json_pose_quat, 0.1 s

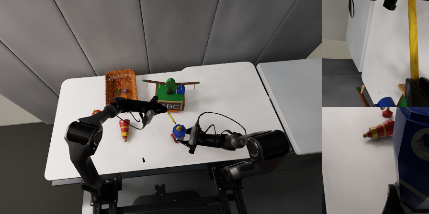R 191 -91 137, 35 83 -44, 92 -38 1, 43. L 313 -22 202, -1 -92 -38, -24 38 -90, 6. Camera -80 21 982, 47 -3 -88, -9 -100 -1
{"right": {"position": [0.191, -0.091, 0.137], "rotation": [0.291, -0.703, -0.475, -0.443], "gripper": 0.043}, "left": {"position": [0.313, -0.022, 0.202], "rotation": [0.071, 0.095, -0.827, 0.550], "gripper": 0.006}}

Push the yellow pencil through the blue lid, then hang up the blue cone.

{"right": {"gripper": 0.030}, "left": {"position": [0.306, -0.024, 0.201], "rotation": [0.072, 0.092, -0.829, 0.547], "gripper": 0.000}}
